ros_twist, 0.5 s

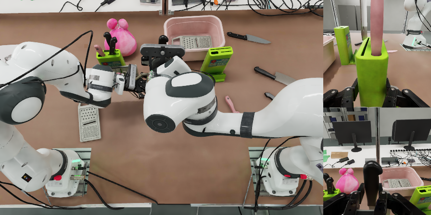R 372 28 446, 89 -1 -45, -3 -100 -3, 29. L 362 57 134, -3 -94 -34, -100 3 0, 49. Camera -45 29 1035, 32 1 -95, -1 -100 -1

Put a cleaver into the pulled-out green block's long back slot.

right_twist: {linear: {x: 0.000, y: 0.000, z: -0.001}, angular: {x: 0.00, y: 0.00, z: 0.00}}
right_gripper: {position: 0.000}
left_twist: {linear: {x: 0.000, y: 0.000, z: 0.000}, angular: {x: 0.00, y: 0.00, z: 0.00}}
left_gripper: {position: 0.009}
